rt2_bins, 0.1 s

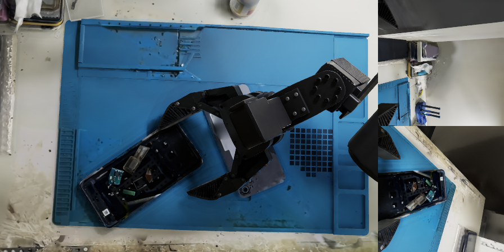R 341 -18 8, -33 74 -59, 91 41 0, 92. L 261 226 209, 95 -13 -27, -13 -99 3, 108. Camera 305 -1 709, 11 -6 -99, -1 -100 6

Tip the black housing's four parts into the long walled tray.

0 128 127 127 128 128 128 39 128 128 128 128 128 128 0
